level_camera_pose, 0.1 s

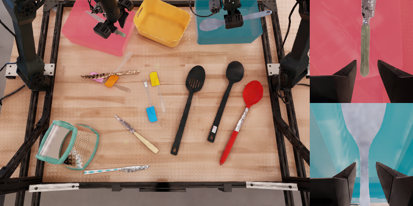R 307 772 569, 28 96 -1, -2 2 100, 31. L -147 804 534, 8 100 -6, 57 1 82, 33. Camera 831, 0 96 27, 100 0 0
R577693392528596499498502600031 L463701383508600494557501582033

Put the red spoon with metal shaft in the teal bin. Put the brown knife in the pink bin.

R578683385524597493524501597032 L463689379506600493568501573033
